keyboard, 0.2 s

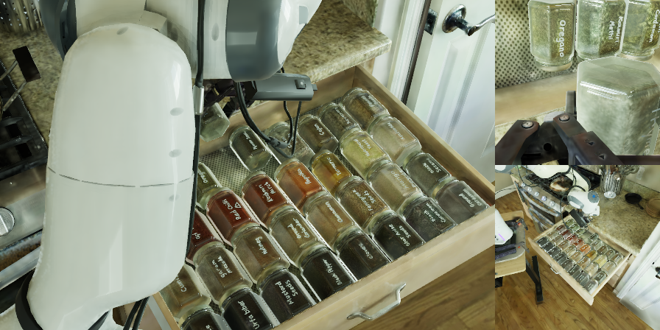R -67 795 829, -48 87 -7, -75 -45 -48, 60. Camera 852, 0 74 67, 100 0 0

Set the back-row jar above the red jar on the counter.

> a17 r1 w4 k1 x40
